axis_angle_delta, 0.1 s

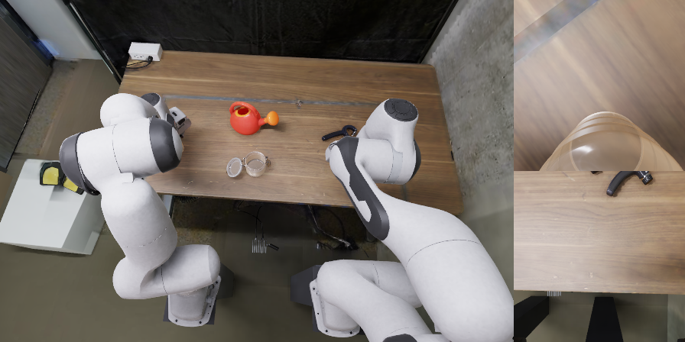R 333 -245 308, 0 2 -100, 0 -100 -2, 78. L 500 399 60, 0 0 -100, 77 -64 0, 78. Camera -35 25 1100, 38 2 -92, 6 -100 0

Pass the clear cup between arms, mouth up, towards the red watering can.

left position: 0.2 -0.1 -0.4; rotation: -0.57 0.09 -0.82 0.4
